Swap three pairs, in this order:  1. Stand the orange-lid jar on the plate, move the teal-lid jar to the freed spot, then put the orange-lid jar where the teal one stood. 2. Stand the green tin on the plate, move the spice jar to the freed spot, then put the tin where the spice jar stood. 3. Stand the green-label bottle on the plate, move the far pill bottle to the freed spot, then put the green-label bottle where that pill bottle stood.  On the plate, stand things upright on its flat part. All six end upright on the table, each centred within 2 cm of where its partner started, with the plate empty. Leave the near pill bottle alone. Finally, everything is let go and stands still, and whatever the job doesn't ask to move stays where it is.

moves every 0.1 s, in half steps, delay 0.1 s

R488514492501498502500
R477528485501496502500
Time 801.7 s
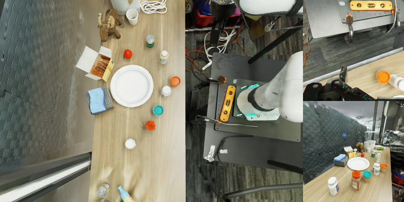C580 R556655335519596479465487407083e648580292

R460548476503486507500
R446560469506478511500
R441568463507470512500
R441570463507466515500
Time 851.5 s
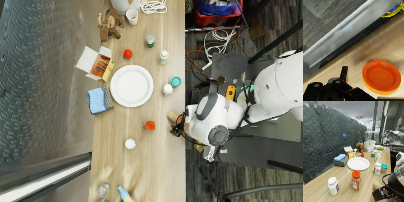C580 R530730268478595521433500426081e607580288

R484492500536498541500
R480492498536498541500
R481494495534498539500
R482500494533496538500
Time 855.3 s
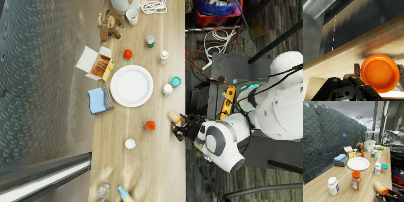C580 R528729269451571551428499431051e603582279

R499434498
R500438500
R503452503
R508472507
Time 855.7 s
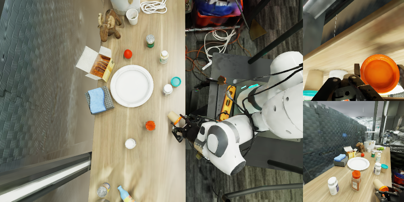C580 R527724268452571551428500431051e607581281

R510488510
R512494508
R508494507
R503494503
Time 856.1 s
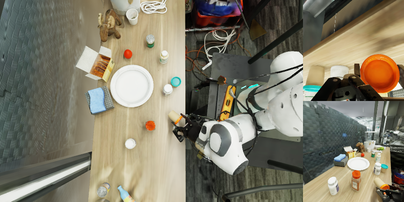C580 R528721269451571551428500431051e610580282

R500494500
hold
hold
hold
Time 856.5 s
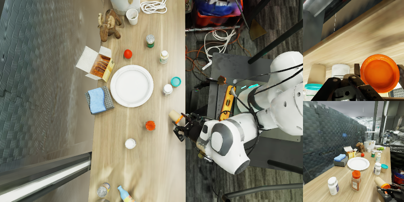C580 R528720269450570551428500430051e612579283

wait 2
R497480500496502498490
R497460500492504496490
R490452503478510492490
R484452505464516488490
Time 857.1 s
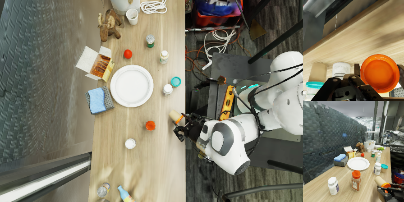C580 R528718269452572551427500432051e614579284

R479464509455518485490
R474474513451520483490
R474486513449520482490
R475492510448522483490
